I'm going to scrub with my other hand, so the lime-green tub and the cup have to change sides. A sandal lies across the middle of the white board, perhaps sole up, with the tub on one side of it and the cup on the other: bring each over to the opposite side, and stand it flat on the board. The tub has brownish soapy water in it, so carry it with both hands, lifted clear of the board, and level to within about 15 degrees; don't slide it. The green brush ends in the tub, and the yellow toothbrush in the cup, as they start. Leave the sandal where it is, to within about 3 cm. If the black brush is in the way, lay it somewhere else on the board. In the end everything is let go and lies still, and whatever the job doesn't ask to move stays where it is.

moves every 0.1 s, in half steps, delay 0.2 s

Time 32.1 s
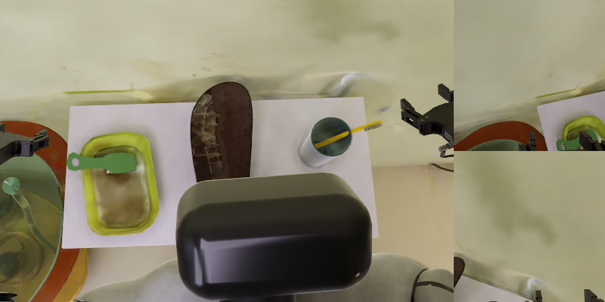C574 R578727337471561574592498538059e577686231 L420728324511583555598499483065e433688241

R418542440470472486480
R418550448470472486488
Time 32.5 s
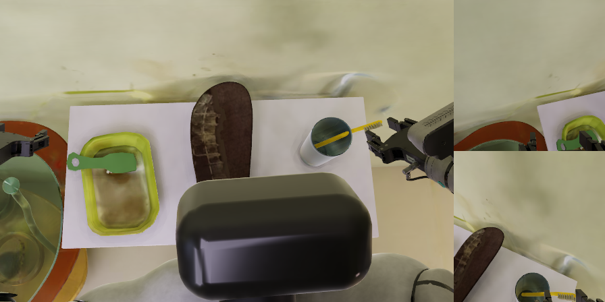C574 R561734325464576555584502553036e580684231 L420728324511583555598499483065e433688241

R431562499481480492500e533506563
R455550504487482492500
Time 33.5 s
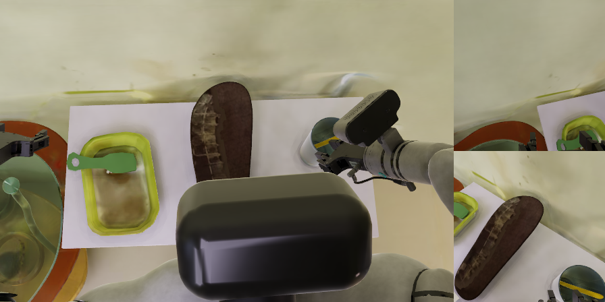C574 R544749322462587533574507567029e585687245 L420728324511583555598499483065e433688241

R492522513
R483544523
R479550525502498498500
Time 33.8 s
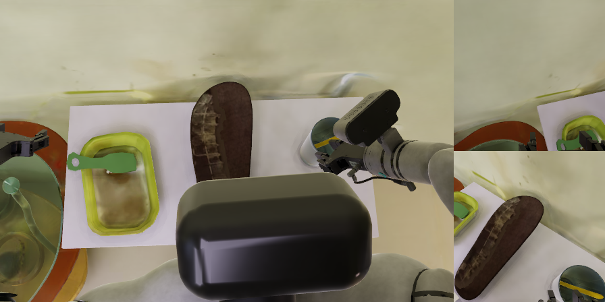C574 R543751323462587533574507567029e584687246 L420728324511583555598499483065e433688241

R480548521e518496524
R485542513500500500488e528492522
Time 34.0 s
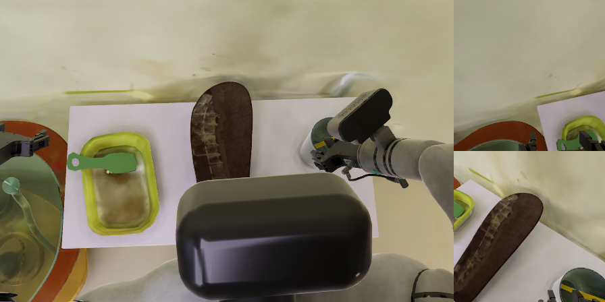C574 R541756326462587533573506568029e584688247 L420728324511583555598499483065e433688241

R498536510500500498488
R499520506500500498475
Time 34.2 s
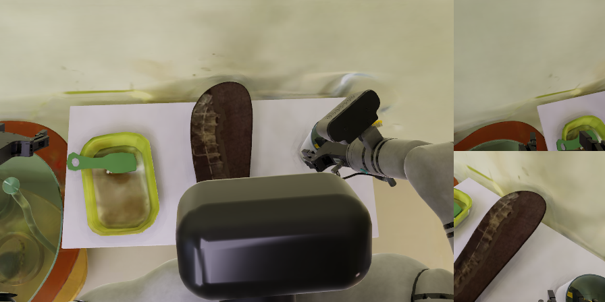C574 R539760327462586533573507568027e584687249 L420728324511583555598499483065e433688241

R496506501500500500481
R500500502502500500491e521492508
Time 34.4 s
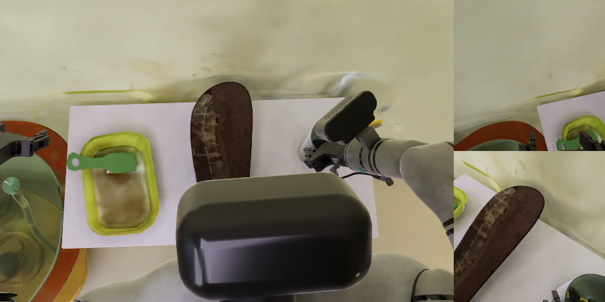C574 R539763328462587533574506567014e585687250 L420728324511583555598499483065e433688241

Re521492506
R506500501
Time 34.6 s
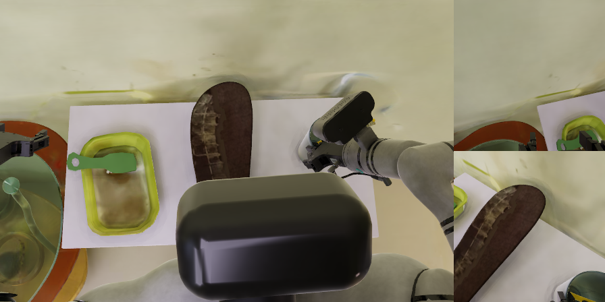C574 R539763328462587533573506568004e586687251 L420728324511583555598499483065e433688241

hold
hold
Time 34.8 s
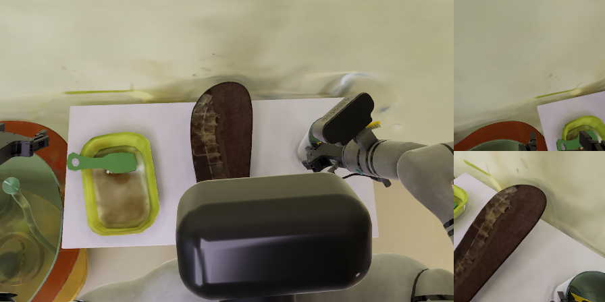C574 R539764328462587533573506568004e587686251 L420728324511583555598499483065e433688241

hold
hold
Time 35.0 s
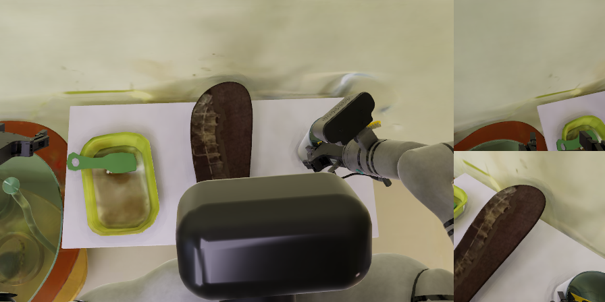C574 R539763328462587533573506568004e587686251 L420728324511583555598499483065e433688241

hold
hold
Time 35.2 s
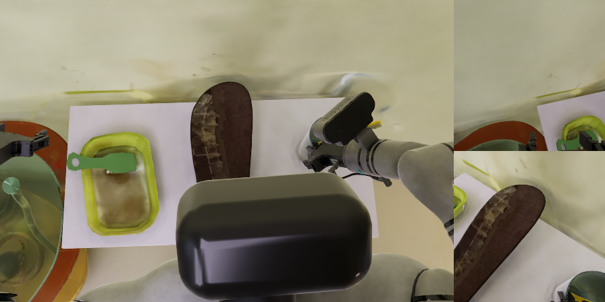C574 R539764328462587533573506568004e588686251 L420728324511583555598499483065e433688241

hold
R496468501
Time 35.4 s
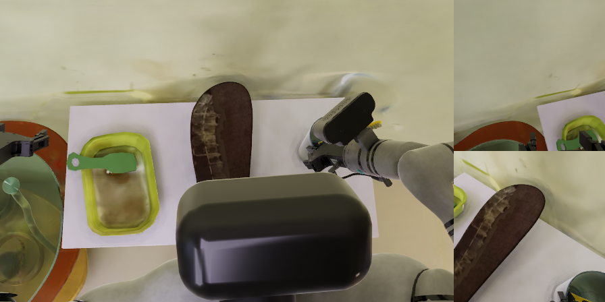C574 R539764328463587533573506568004e588686251 L420728324511583555598499483065e433688241

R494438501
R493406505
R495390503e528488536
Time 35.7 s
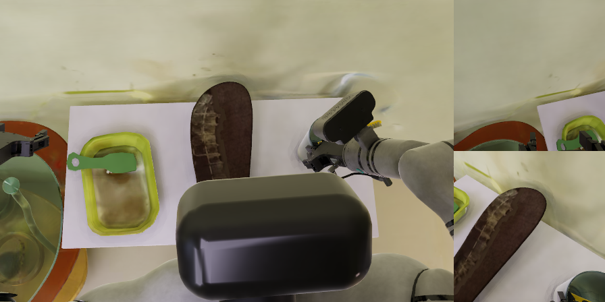C574 R538757328462586533573507568004e589686252 L420728324511583555598499483065e433688241

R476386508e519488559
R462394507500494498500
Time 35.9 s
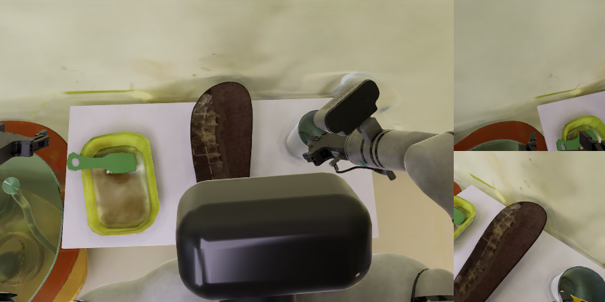C574 R537749328462586533574507567000e590685254 L420728324511583555598499483065e433688241

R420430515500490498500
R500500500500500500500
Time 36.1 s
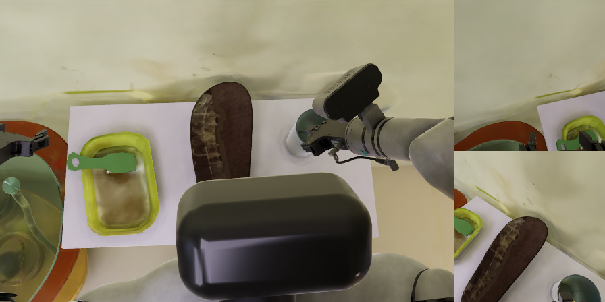C574 R534738328462587533574507567000e591684260 L420728324511583555598499483065e433688241

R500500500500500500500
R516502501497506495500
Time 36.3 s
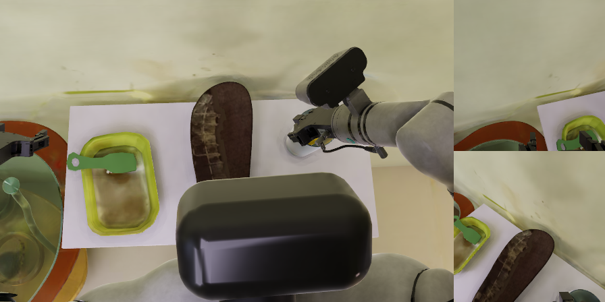C574 R527732330459585533571507571000e590684265 L420728324511583555598499483065e433688241

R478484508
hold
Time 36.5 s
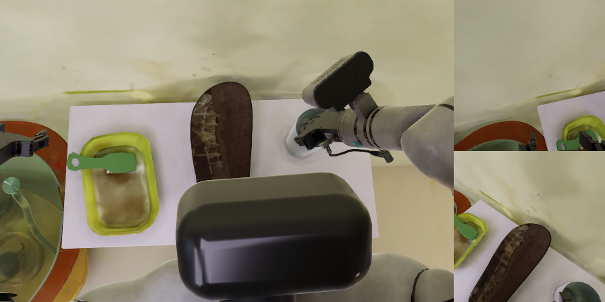C574 R531733330463587532573506568000e590684265 L420728324511583555598499483065e433688241

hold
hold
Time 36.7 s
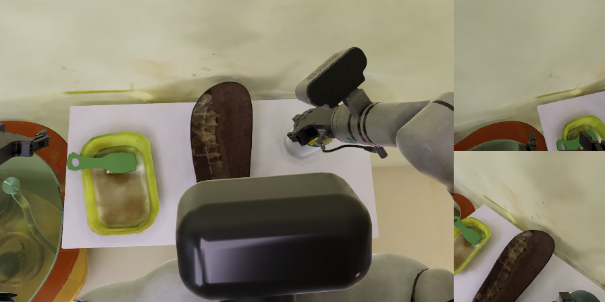C574 R529732330462587533573506568000e589684266 L420728324511583555598499483065e433688241

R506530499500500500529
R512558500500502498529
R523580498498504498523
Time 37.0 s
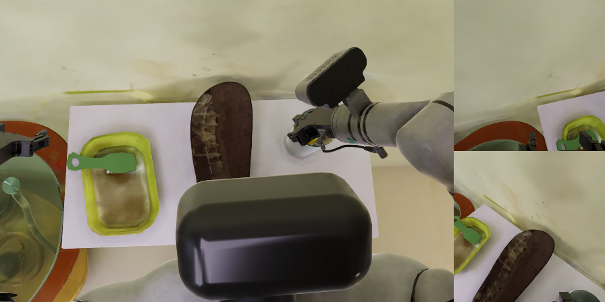C574 R529733330462586533572506569003e589684266 L420728324511583555598499483065e433688241

R520582500498502500506e510500467
R518582499e508498477
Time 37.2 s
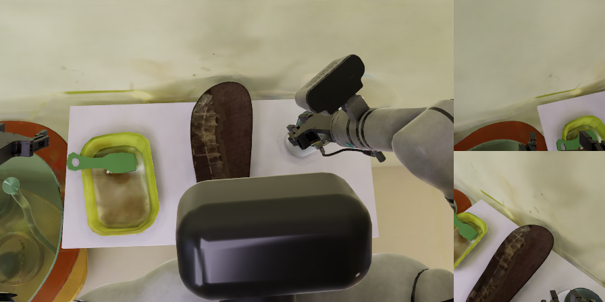C574 R530739330463587533572505569025e589685262 L420728324511583555598499483065e433688241

R514576501500502498500
R506562501
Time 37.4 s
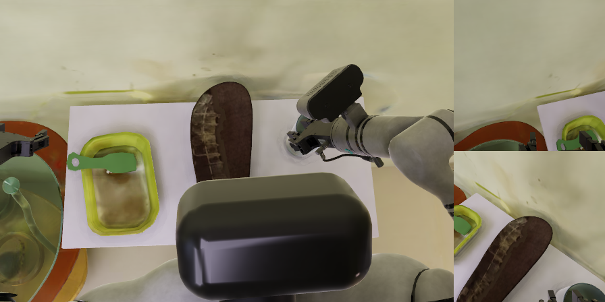C574 R532748331463587533573505569028e590685260 L420728324511583555598499483065e433688241

R498552502
R495542503500502500489e502498509
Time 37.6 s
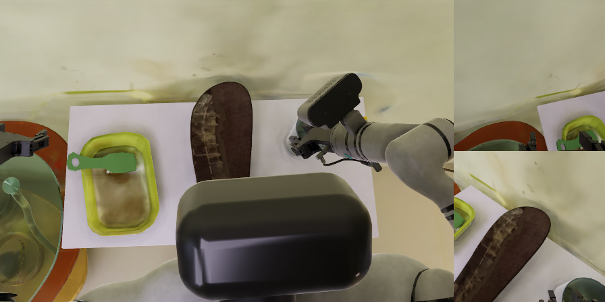C574 R533755331464587533573504568028e590685258 L420728324511583555598499483065e433688241

R495540503500502500489e506496513
R501522506500500500475
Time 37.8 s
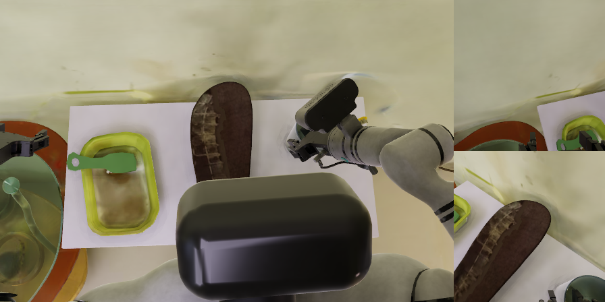C574 R533760331464587533573505568027e589686258 L420728324511583555598499483065e433688241

R502508502500500500481
R500500500500500500491
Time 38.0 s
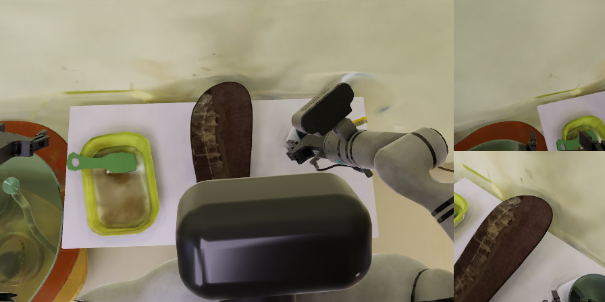C574 R532764331464587533574505567010e589685259 L420728324511583555598499483065e433688241

R500502498
hold
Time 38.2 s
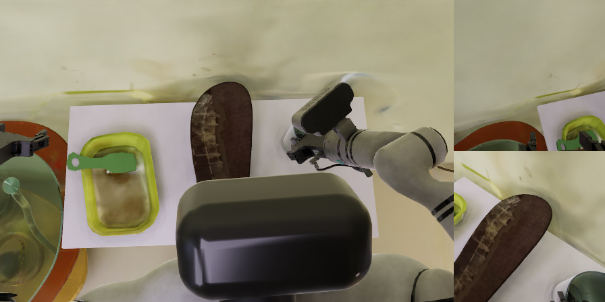C574 R532763332464587534574505568004e589685259 L420728324511583555598499483065e433688241

hold
hold
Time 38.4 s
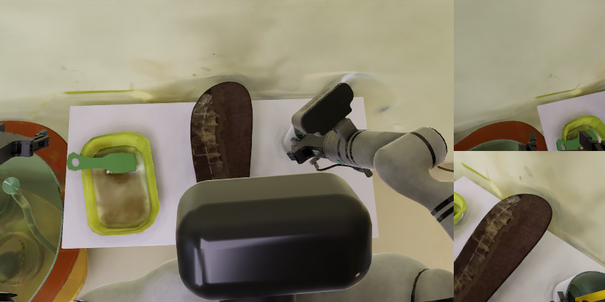C574 R532764332464587534574505568004e589685259 L420728324511583555598499483065e433688241

hold
R498474500
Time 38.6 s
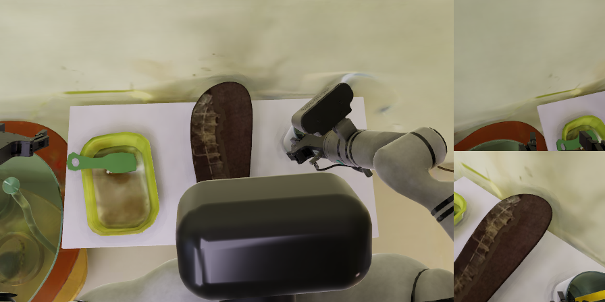C574 R532764332464587534574505568004e589685259 L420728324511583555598499483065e433688241

R496446501
R495412505
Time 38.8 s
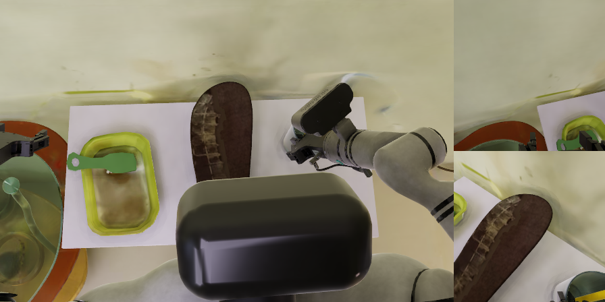C574 R532763331464587533574505567004e590685259 L420728324511583555598499483065e433688241

R495394505
R480388508
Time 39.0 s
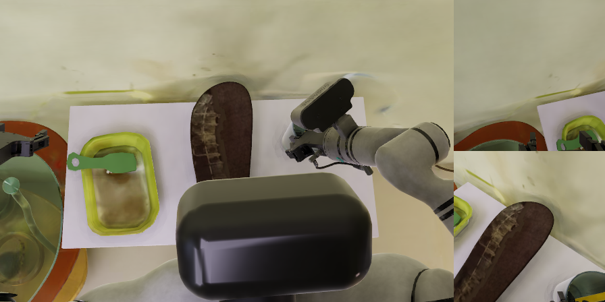C574 R531756331464587533574506567004e590685260 L420728324511583555598499483065e433688241

R468390506
R427420511
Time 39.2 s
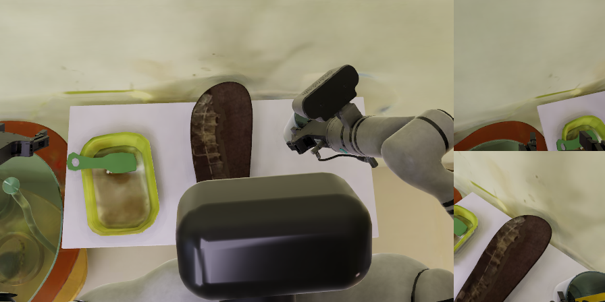C574 R530745331464587533574505567004e591684263 L420728324511583555598499483065e433688241

R391450514502500500496
R368476512
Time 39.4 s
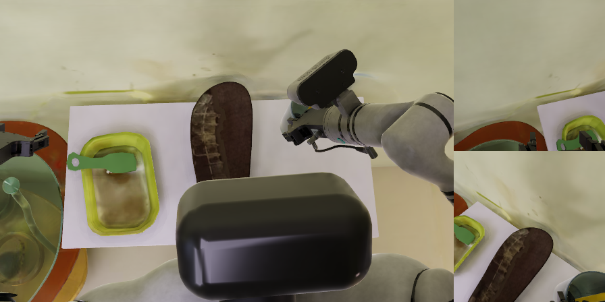C574 R527736332465587533575505566004e589684270 L420728324511583555598499483065e433688241

R365488515e413486571
R363496513500500500496e414476569
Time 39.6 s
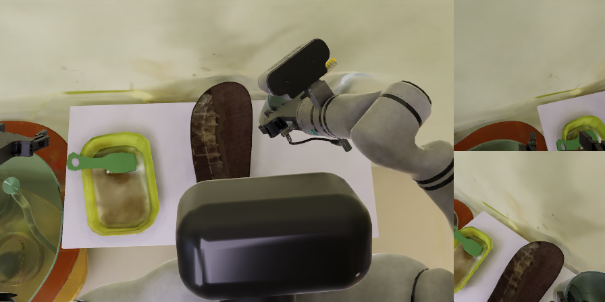C574 R515732334465587534575505565004e581684277 L420728324511583555598499483065e433688241

R364492517
R363494513504500501496
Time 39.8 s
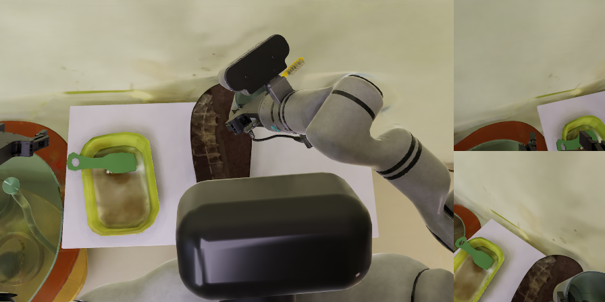C574 R502732335465588533576506565004e571682283 L420728324511583555598499483065e433688241

R364498511
R384528509e431442554
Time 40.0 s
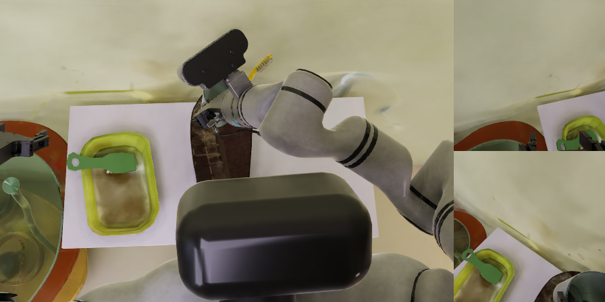C574 R489732337466588534577505564004e562679289 L420728324511583555598499483065e433688241

R404554510502498500496e442440548
R449580511
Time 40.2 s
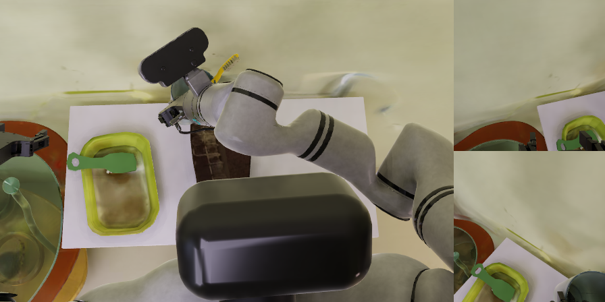C574 R476733338465587535577505563004e553675293 L420728324511583555598499483065e433688241

R472586509
R488590498
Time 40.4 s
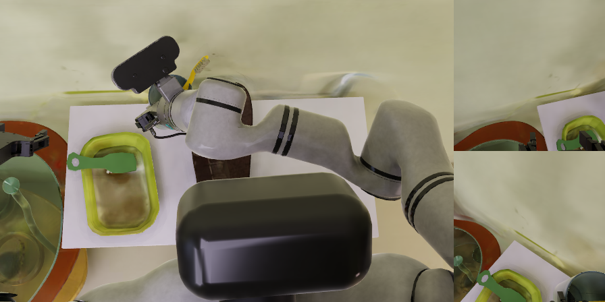C574 R468741338466587535577505563004e548670297 L420728324511583555598499483065e433688241

R487576502
R489550504
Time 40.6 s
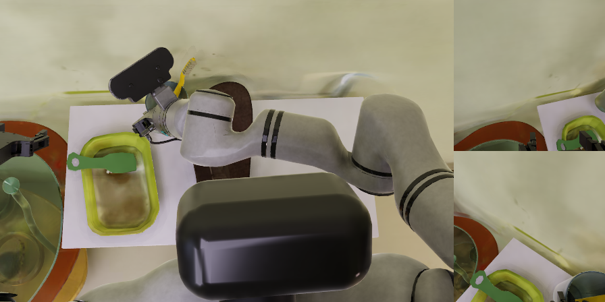C574 R467751339466587535577505563004e545668298 L420728324511583555598499483065e433688241

R491526506
R491508502
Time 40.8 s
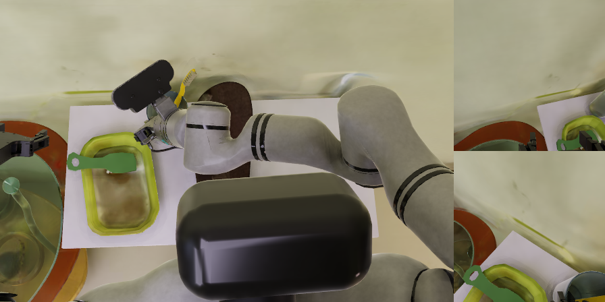C574 R466758338466587535577505563004e541664299 L420728324511583555598499483065e433688241

R495498505
R500500500
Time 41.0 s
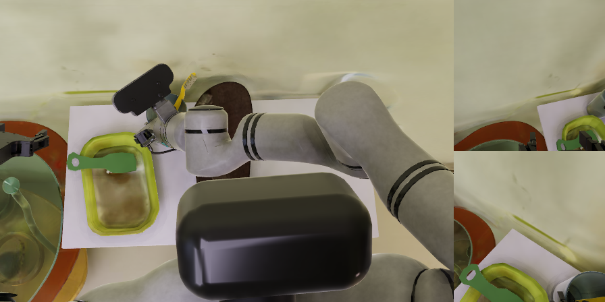C574 R465760338465587535577505564004e538661300 L420728324511583555598499483065e433688241

R500500500
hold
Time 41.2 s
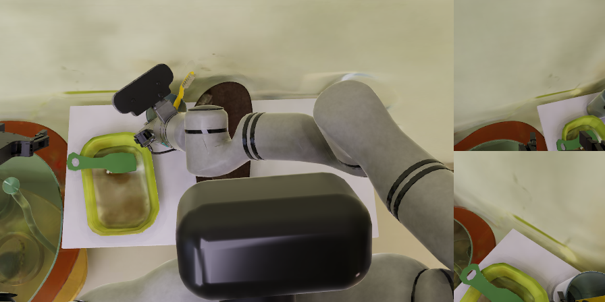C574 R466761338466587535578505563004e538660300 L420728324511583555598499483065e433688241

R505502507
hold
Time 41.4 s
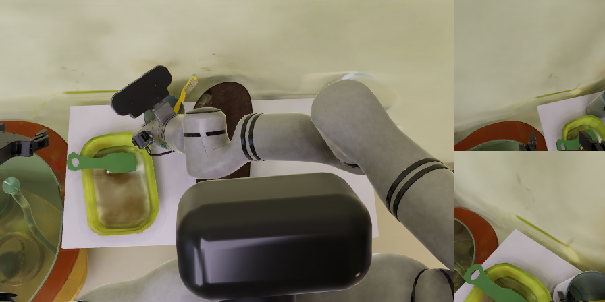C574 R465761338465587535577505564004e537660300 L420728324511583555598499483065e433688241

hold
hold
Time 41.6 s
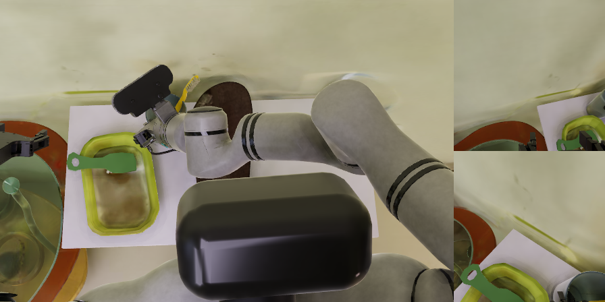C574 R466761338465587535577505564004e537660300 L420728324511583555598499483065e433688241

hold
R500500500498500500525 L503510494497498495495
R500500500498500500525 L508520491493496493495
R500498500500500500520 L513530486488494488489
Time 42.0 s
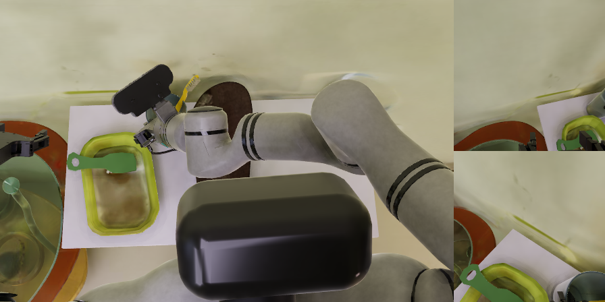C574 R466761338466587535577505564006e537660300 L420728324511583554599498483064e433688241

R498498500500500500505 L516536483487494485492e478492488
R502472498 L518542481485492483486e475492483
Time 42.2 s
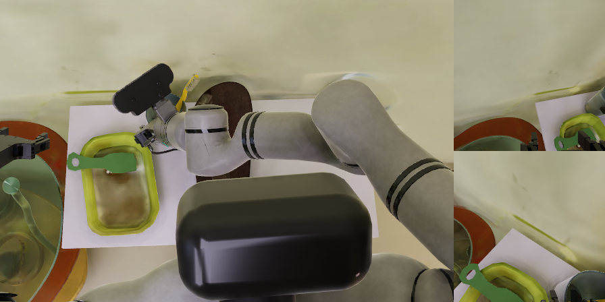C574 R466761338465587534577505563027e537660300 L421731322513585551599493486058e433688241

R507448495 L511548476483490484490
R510444479491506506500 L515550476483490483487
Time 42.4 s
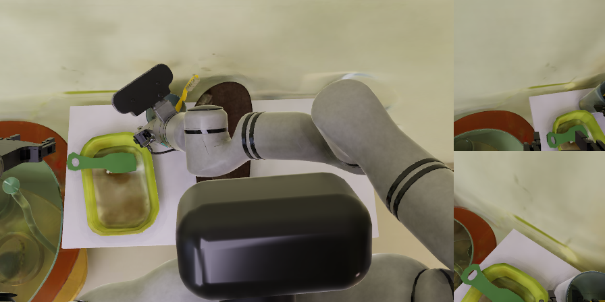C574 R466759337466588534577506563028e539659302 L424735320518586547598486489050e431687240

R519456465480516510500 L519548477483492481491
R522478449469522514500 L520546479483490481489e482494497
